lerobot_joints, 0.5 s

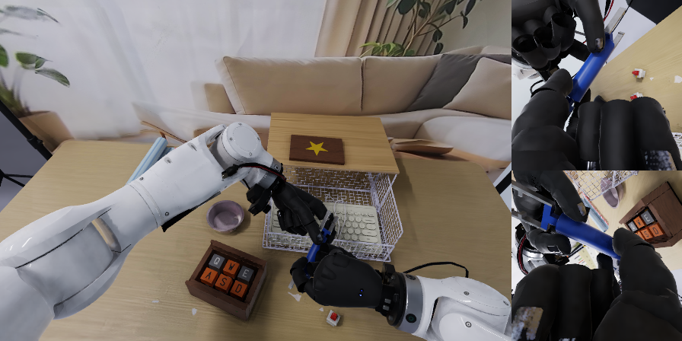R joints -110 -21 73 -121 -101 -6 -39, 331 -117 220, 42 45 -79, -20 -80 -56, 16, tips 6 -131 205, 13 -150 194, -20 -127 106, -7 -125 94, 13 -116 90. L joints 28 -85 -22 -51 -22 10 -67, 370 -146 244, -88 -47 4, 23 -51 -83, 17, tips -12 140 204, 4 160 197, -19 130 105, -5 129 94, 12 123 88. Camera 93 -24 719, 70 1 -72, 1 -100 -1
{"right_j1.pos": -110.2, "right_j2.pos": -21.4, "right_j3.pos": 73.3, "right_j4.pos": -121.1, "right_j5.pos": -101.3, "right_j6.pos": -5.5, "right_j7.pos": -38.5, "right_grip.pos": 16, "right_thumb_x.pos": 6.0, "right_thumb_y.pos": -131.1, "right_thumb_z.pos": 204.5, "right_index_x.pos": 12.8, "right_index_y.pos": -149.8, "right_index_z.pos": 194.1, "right_middle_x.pos": -20.3, "right_middle_y.pos": -127.4, "right_middle_z.pos": 106.3, "right_ring_x.pos": -6.6, "right_ring_y.pos": -125.2, "right_ring_z.pos": 94.4, "right_little_x.pos": 13.5, "right_little_y.pos": -116.0, "right_little_z.pos": 89.8, "left_j1.pos": 28.1, "left_j2.pos": -85.4, "left_j3.pos": -22.2, "left_j4.pos": -51.2, "left_j5.pos": -22.5, "left_j6.pos": 9.7, "left_j7.pos": -67.4, "left_grip.pos": 18, "left_thumb_x.pos": -11.8, "left_thumb_y.pos": 140.3, "left_thumb_z.pos": 204.5, "left_index_x.pos": 4.3, "left_index_y.pos": 159.7, "left_index_z.pos": 196.8, "left_middle_x.pos": -19.2, "left_middle_y.pos": 130.0, "left_middle_z.pos": 105.5, "left_ring_x.pos": -4.6, "left_ring_y.pos": 128.6, "left_ring_z.pos": 94.2, "left_little_x.pos": 12.0, "left_little_y.pos": 122.7, "left_little_z.pos": 87.7}

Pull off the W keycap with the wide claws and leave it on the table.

{"right_j1.pos": -110.0, "right_j2.pos": -21.4, "right_j3.pos": 73.4, "right_j4.pos": -121.1, "right_j5.pos": -101.2, "right_j6.pos": -5.8, "right_j7.pos": -38.5, "right_grip.pos": 39, "right_thumb_x.pos": -2.4, "right_thumb_y.pos": -123.2, "right_thumb_z.pos": 208.8, "right_index_x.pos": 8.8, "right_index_y.pos": -161.7, "right_index_z.pos": 201.3, "right_middle_x.pos": -20.3, "right_middle_y.pos": -127.4, "right_middle_z.pos": 106.3, "right_ring_x.pos": -6.7, "right_ring_y.pos": -125.3, "right_ring_z.pos": 94.4, "right_little_x.pos": 13.5, "right_little_y.pos": -116.0, "right_little_z.pos": 89.8, "left_j1.pos": 28.3, "left_j2.pos": -85.5, "left_j3.pos": -22.3, "left_j4.pos": -50.6, "left_j5.pos": -22.3, "left_j6.pos": 9.5, "left_j7.pos": -67.8, "left_grip.pos": 0, "left_thumb_x.pos": -11.9, "left_thumb_y.pos": 140.3, "left_thumb_z.pos": 204.5, "left_index_x.pos": 4.3, "left_index_y.pos": 159.7, "left_index_z.pos": 196.8, "left_middle_x.pos": -19.2, "left_middle_y.pos": 130.0, "left_middle_z.pos": 105.5, "left_ring_x.pos": -4.6, "left_ring_y.pos": 128.6, "left_ring_z.pos": 94.2, "left_little_x.pos": 12.0, "left_little_y.pos": 122.7, "left_little_z.pos": 87.7}
